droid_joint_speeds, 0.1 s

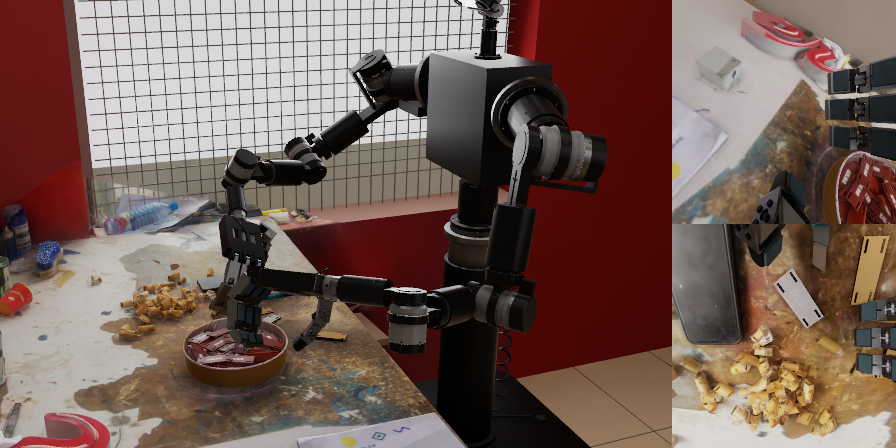R joints 144 -64 -118 -51 -91 -69 86, 543 -144 40, 30 -39 -87, -68 -73 9, 114, tips -113 -41 144, -160 -171 125, -135 -194 130, -108 -212 122. L joints -96 -69 -141 89 -83 -83 -76, 580 375 150, 25 32 -92, 96 -21 19, 58, tips -112 60 135, -120 128 137, -94 145 136, -70 163 128. Camera 938 1678 887, -32 -88 -34, -94 34 0

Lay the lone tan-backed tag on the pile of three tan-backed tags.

[-0.19, 0.08, 0.05, -0.36, -0.05, 0.03, 0.18, 0.00, 0.000, 0.000, 0.000, 0.000, 0.000, 0.000, 0.000, 0.000, 0.000, 0.000, 0.000, 0.000, 0.00, 0.00, 0.00, 0.00, 0.00, 0.00, 0.00, 0.50, 0.000, 0.000, 0.000, 0.000, 0.000, 0.000, 0.000, 0.000, 0.000, 0.000, 0.000, 0.000]
